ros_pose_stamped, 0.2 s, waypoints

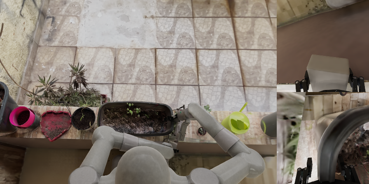R 370 -178 121, 1 37 -93, 2 93 37, 50. L 207 -194 18, 16 -27 -95, 31 93 -21, 71. Camera 59 26 1398, 37 0 -93, 1 -100 1
right_pose: {position: {x: 0.3698, y: -0.1776, z: 0.1206}, orientation: {x: 0.011, y: 0.982, z: 0.189, w: 0.004}}
right_gripper: {position: 0.0501}
left_pose: {position: {x: 0.2072, y: -0.1941, z: 0.0184}, orientation: {x: 0.144, y: 0.977, z: -0.122, w: 0.097}}
left_gripper: {position: 0.0706}

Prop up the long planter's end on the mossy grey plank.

right_pose: {position: {x: 0.3693, y: -0.1762, z: 0.1200}, orientation: {x: 0.012, y: 0.982, z: 0.187, w: 0.001}}
right_gripper: {position: 0.0074}
left_pose: {position: {x: 0.2071, y: -0.1943, z: 0.0184}, orientation: {x: 0.144, y: 0.977, z: -0.122, w: 0.097}}
left_gripper: {position: 0.0555}
